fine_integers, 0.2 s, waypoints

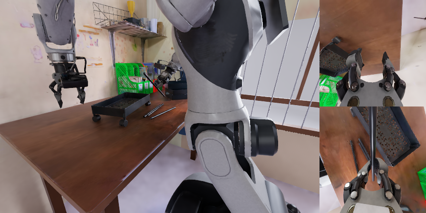R 330 -133 168, 38 59 -71, 92 -33 22, 11. L 394 366 171, 0 0 -100, 35 94 0, 56. Camera -145 604 317, 50 -81 -31, -85 -52 0
33030,-13312,16765,-21327,-16419,-10391,1086,39391,36587,17112,5514,30924,0,5558

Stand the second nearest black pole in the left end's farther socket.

35344,-9181,19424,-20954,-15030,-11841,0,39403,36594,17116,5533,30915,-9,5581
